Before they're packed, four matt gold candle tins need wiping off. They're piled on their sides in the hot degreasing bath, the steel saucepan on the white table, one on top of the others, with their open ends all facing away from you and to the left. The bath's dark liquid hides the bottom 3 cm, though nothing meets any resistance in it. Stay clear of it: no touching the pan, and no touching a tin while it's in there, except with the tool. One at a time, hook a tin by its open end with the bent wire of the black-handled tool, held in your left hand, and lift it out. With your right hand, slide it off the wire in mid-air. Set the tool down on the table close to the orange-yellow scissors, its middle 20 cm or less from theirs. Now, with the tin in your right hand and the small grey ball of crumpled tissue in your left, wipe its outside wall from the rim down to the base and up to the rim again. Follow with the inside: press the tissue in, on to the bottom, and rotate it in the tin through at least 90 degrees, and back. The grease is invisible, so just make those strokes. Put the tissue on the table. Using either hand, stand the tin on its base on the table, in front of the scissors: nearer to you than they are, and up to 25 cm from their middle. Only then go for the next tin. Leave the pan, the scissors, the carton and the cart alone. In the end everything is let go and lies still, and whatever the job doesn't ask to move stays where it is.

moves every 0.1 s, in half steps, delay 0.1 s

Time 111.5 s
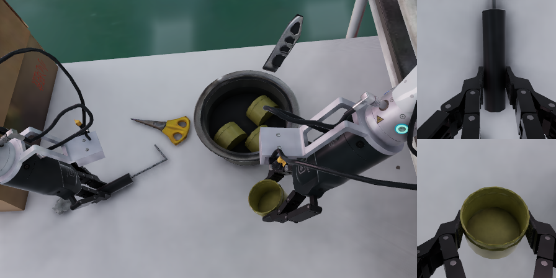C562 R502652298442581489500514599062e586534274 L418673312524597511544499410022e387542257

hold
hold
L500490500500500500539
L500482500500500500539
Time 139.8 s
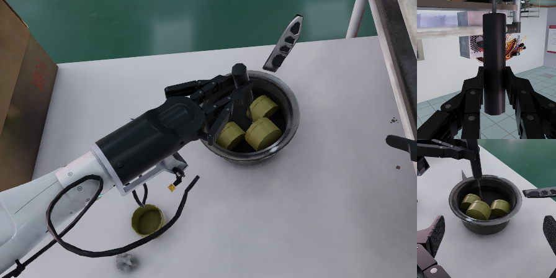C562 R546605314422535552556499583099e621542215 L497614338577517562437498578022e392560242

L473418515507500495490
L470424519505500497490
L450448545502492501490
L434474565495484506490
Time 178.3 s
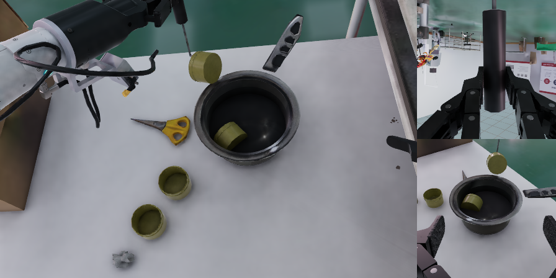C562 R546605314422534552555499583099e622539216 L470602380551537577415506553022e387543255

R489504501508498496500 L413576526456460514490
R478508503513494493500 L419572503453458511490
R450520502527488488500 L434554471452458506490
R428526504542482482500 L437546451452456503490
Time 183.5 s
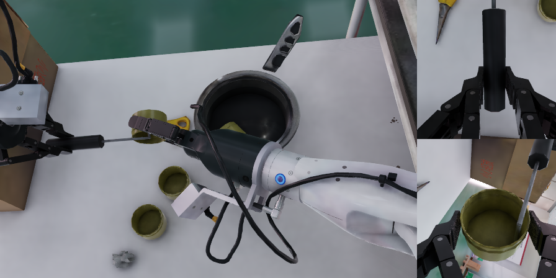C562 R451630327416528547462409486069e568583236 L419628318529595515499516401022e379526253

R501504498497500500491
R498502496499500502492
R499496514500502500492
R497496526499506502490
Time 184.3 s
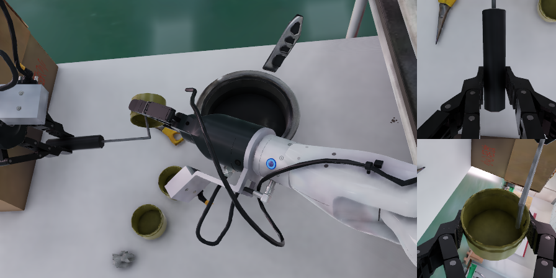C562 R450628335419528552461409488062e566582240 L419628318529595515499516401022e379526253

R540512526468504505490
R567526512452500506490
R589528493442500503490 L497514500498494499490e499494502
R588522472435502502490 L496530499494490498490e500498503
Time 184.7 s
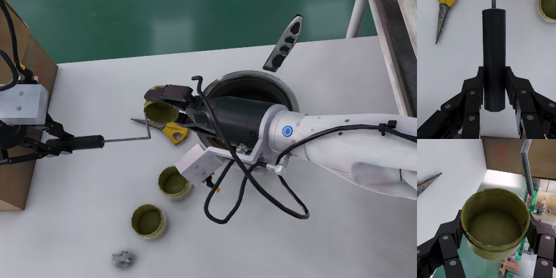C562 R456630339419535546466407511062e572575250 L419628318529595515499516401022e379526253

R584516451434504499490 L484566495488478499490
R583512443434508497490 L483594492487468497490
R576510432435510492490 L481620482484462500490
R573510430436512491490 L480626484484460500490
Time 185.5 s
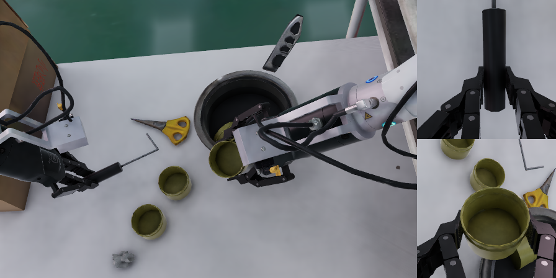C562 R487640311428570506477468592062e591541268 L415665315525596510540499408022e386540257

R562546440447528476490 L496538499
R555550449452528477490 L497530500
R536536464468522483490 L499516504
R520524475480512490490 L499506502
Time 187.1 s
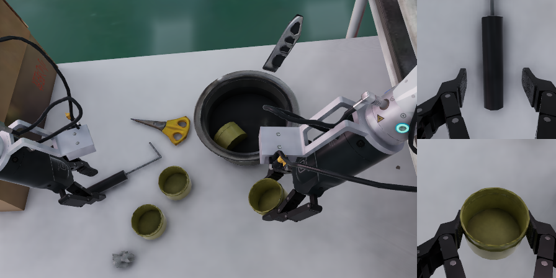C562 R502652298442581490500513599062e587535273 L415670315525596511542500409058e388543257

L513478457500516490500
L525488423500524484500
L535488403500532480500
L539490388500534477500
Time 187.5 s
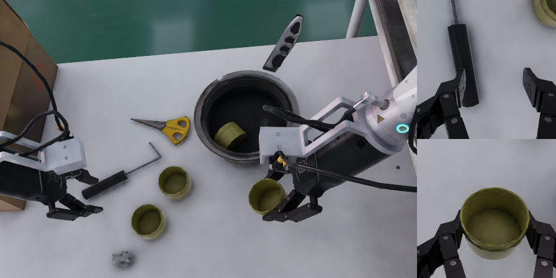C562 R502652298442581490500513599062e587535273 L418665307533594508530498405060e383540252

L544490389501534476500
L540494397503530477500
L536498406503526480500
L523502434503516487500
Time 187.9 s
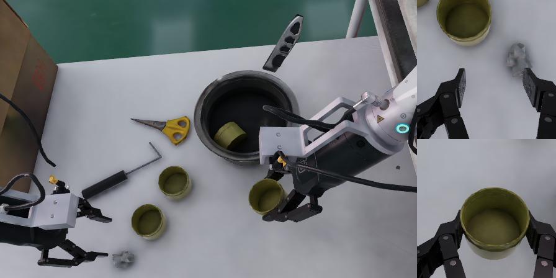C562 R502652298442581489500513599062e587535273 L428663283551586499501498400060e379541242

L513504457501508493500
L504502482
L501500493
hold
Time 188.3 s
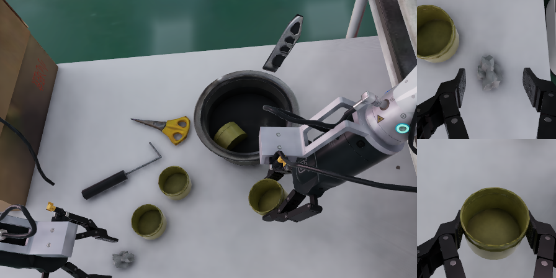C562 R502652298442581489500513599062e587535273 L431664276555583497495500400060e379542239

hold
L497500498
L497500498
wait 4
L502512501500494500494
L502524504500488500494
L505532504500488500489
L508536506500488500489
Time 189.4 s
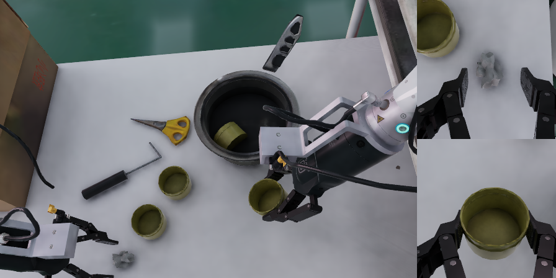C562 R502652298442581489500513599062e587535273 L431667276555584499500499400054e379543237

L505530504500494500489
L503522502501498498489
L505512504501500498489
L506504499500500500489
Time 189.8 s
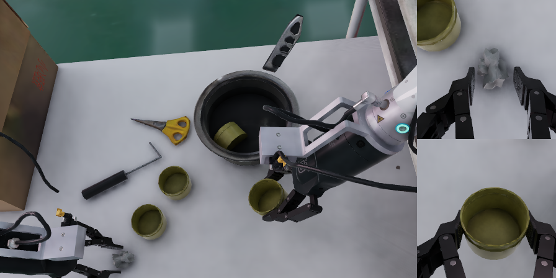C562 R502652298442581489500513599062e587535273 L431672276555584502504500400039e380547237

L504500501500500500489
L500502500500500500489
L498502499500500500489
L503500500500500500489
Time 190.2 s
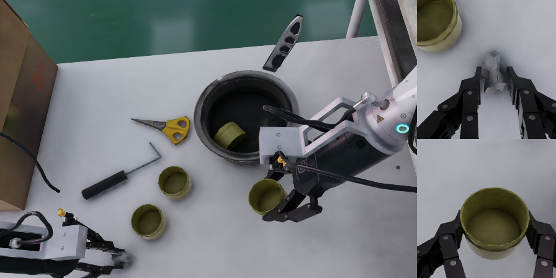C562 R502652298442581489500513599062e587535273 L431672277555584502504500400026e381547237

L503484500500500500490
L500470500500500500494
L520462500497502498494
L545460505495504493494
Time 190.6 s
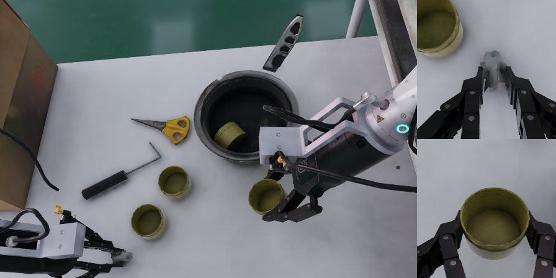C562 R502652298442581489500513599062e587535273 L433668276556583501504499400023e379545237

L583456517493506489504
L608458521491508488500
L627464536493508487500
L622472545493506489500
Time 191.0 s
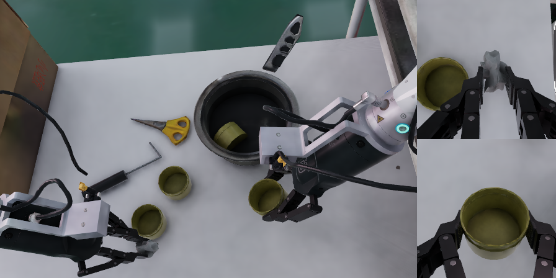C562 R502652298442581489500513599062e587535273 L450660280561579495501493400023e382545243

L622476552495506493500
L620476554497504495500
L615478552497504495500
L606480550
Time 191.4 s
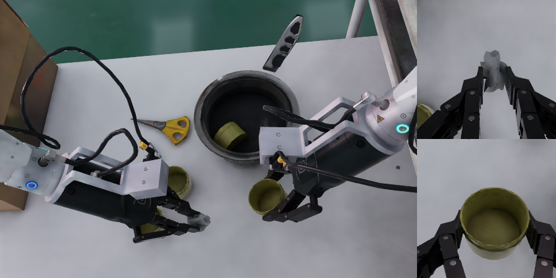C562 R502652298442581489500513599062e587535273 L475655290565575490499488401022e392550256

L577486535498502499500
L550492521
L518500509
L506500505
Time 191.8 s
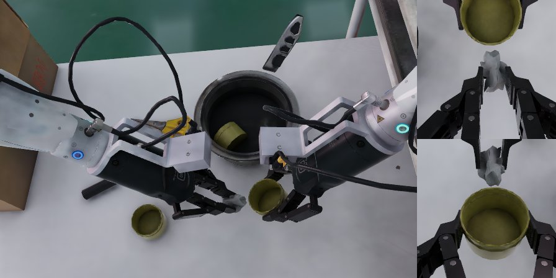C562 R502652298442581489500513599062e587535273 L489652296566574489498487401022e400551265

L498500503
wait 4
L504500501499500502490
L512498501
L516494500
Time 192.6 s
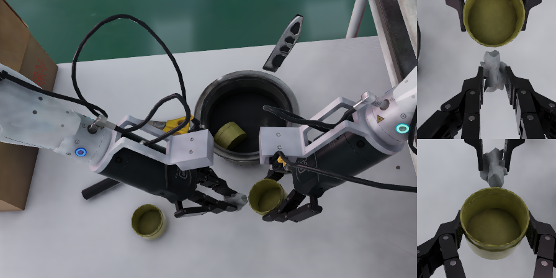C562 R502652298442581489500513599062e587535273 L489652297565575488498486401022e401551266

L513496500
L507498501
L507496501
L507496501
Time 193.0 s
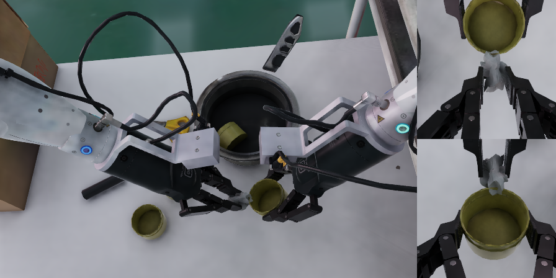C562 R502652298442581489500513599062e587535273 L491652297565575488498486401022e402551266

L507496501
L510500500
L511506499
L515514497
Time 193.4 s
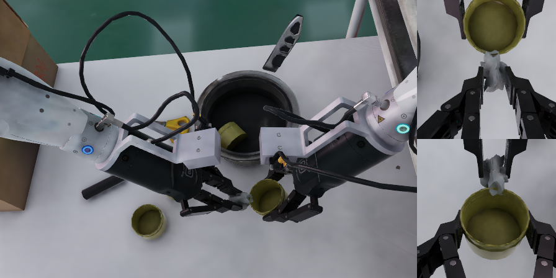C562 R502652298442581489500513599062e587535273 L491652297565575488498486401022e402551266

L519520495
L521524493
L521524493
L519520492
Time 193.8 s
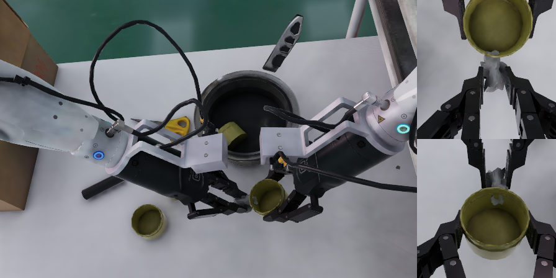C562 R502652298442581489500513599062e587535273 L493656297565575489498487401022e404554267

L516518492
L513510493
L512502494
L504490498
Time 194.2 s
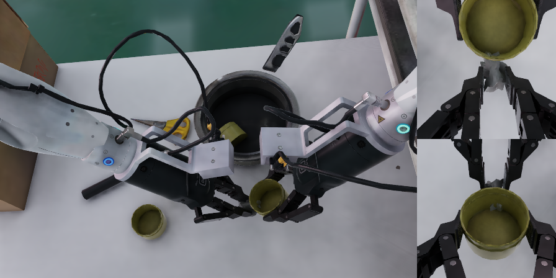C562 R502652298442581489500513599062e587535273 L495660296565575489498487401022e406555266

L501482498
L497472500
L496468502
L496466505
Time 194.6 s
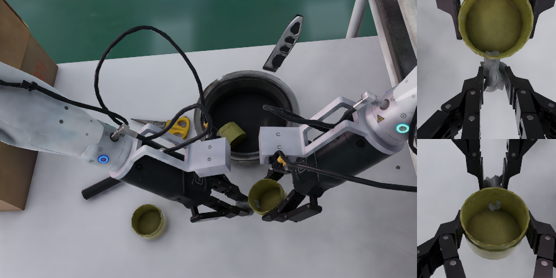C562 R501651298442581489500513599062e587535273 L493657296564576488498486401022e405554266

L496464505
L498468506
L501472506
L503480505
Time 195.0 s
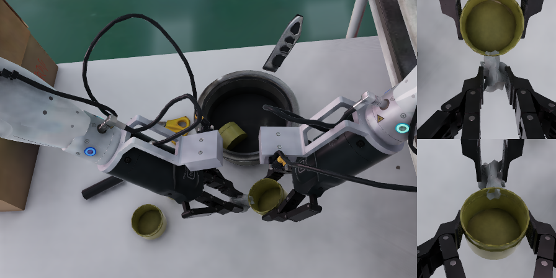C562 R502652298442581490500513599062e587535273 L491652296564576488498486401022e402551266

L508486506
L509490505
L509492505
L500500500500500500490
hold
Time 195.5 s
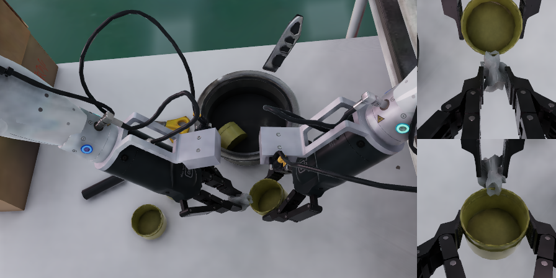C562 R502652298442581489500513599062e587535273 L491651297564576488497486401021e401551267

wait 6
L499492502506508499490
L495486503513514500490
L495472506524530501490
L495464509534544502490
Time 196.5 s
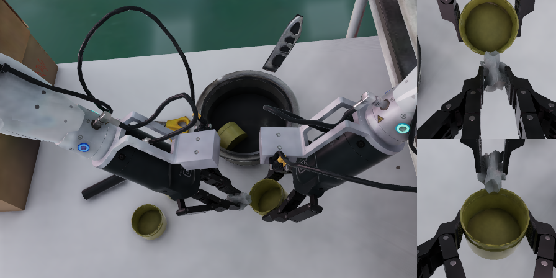C562 R502652298442581489500513599062e587535273 L490649297563576488489493401021e401549267

L511470509541554499490
L522484502544560499490
L534488499544562499490
L536488500546564500490
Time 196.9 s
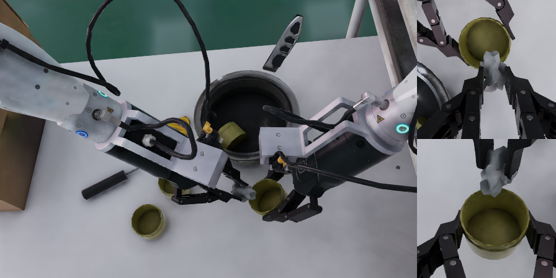C562 R502652298442581489500513599062e587535273 L493643299559580487451523416021e403546270

L528498499534550502490
L524508496524538501490
L522530492516524502490
L526544493510516503490
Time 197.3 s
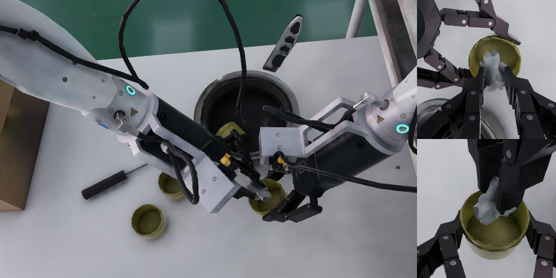C562 R502652298442581489500513599062e587535273 L500643299555583487428540443021e407546274

L521546489506512505490
L517540491505510504490
L509524495503504502490
L501512496
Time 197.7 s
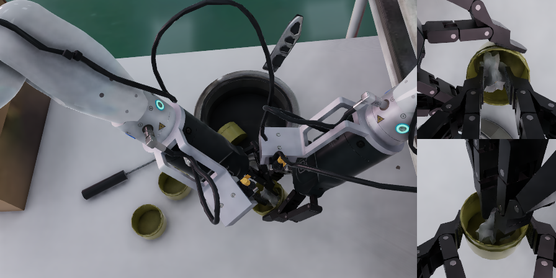C562 R502652298442581489500513599062e587535273 L504650299553584487423541452021e412549275

L497506498
L494506498
L494506498
L495504496
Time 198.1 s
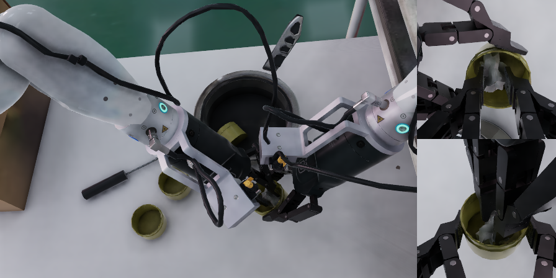C562 R502652298442581489500513599062e587535273 L505651298552584488423541452021e413550275

L497504498
L497504498
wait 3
L498502499
L500504500
L501506498
L501506498508516499490
L501504498518532496490
R496498502 L500502497536560493490
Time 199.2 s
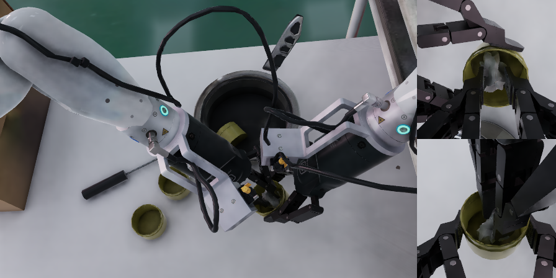C562 R502652298443581489500513599062e587535273 L505652298552584488421543457021e413550275

R495496503 L500502497551584489490
R495496503 L500502497555590488490
R495496503 L500502497554588489490
R495496503 L498502496554588489490
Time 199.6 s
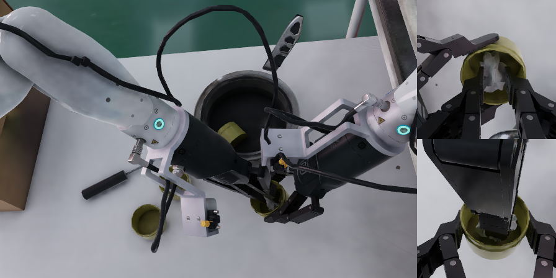C562 R502652298443581489500513599062e587535273 L505652299552585488421553531021e413550275

R496496502 L497502495555590488490
R496496502 L495502496554590489490
R496496502 L495502496554588489490
R497498500 L493500499542566492490
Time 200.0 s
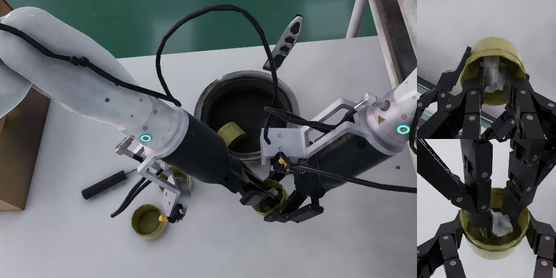C562 R502652298443581490500513599062e587535273 L506651299552585489469531590021e413550275

R497498498 L492500501527544495490
R498498496 L493500499489482504490
L493500502455426513490
L496500502446412514490
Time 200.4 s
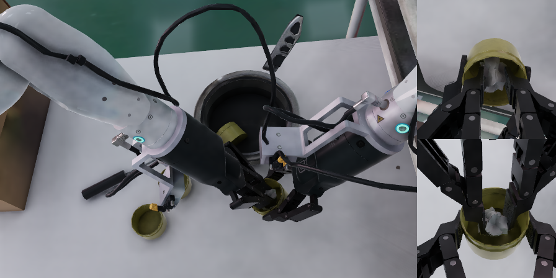C562 R502652298442581489500513599062e586535273 L505650299552585489475527593021e413550275

L497498500445412512490
L500498500446412511490
R503504502 L503496500443410511490
R503504502 L507498498443412511490
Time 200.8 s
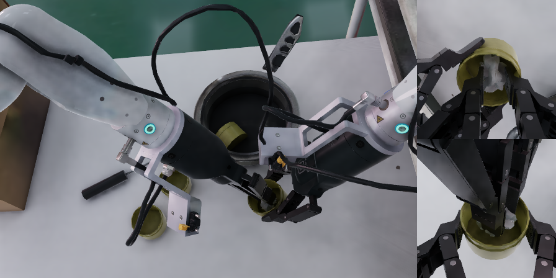C562 R501651298442581489500513599062e586535273 L503651299551585488423551538021e412550275

R504504501 L507498498443412511490
R503504500 L505498497449418511490
L506496499454424510490
L506496499475460506490
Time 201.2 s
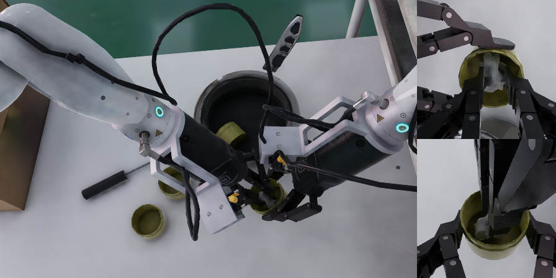C562 R502652298442581490500513599062e586535273 L503651298552585487418544463021e413550275

L504498501494492501490
L506500502e502508497
L507500501
L500500500
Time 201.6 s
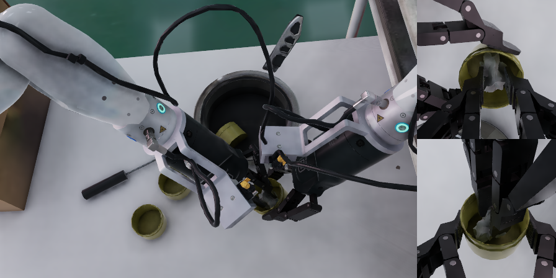C562 R502652298442581490500513599062e586535273 L503651298552585487422540452021e413550275

L500500500
hold
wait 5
L493486502
L486472505
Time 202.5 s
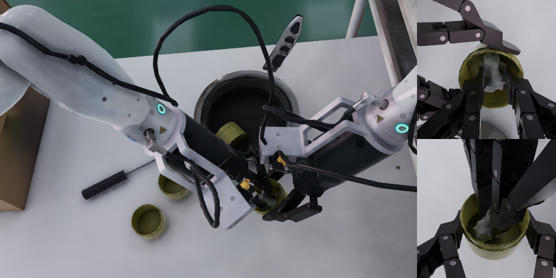C562 R502652298442581489500513599062e586535273 L503651298552585487422540452021e412550275

L477452510
R504502501 L473438515
R504502501 L458456505494490498490
R504502501 L444482494488482499490
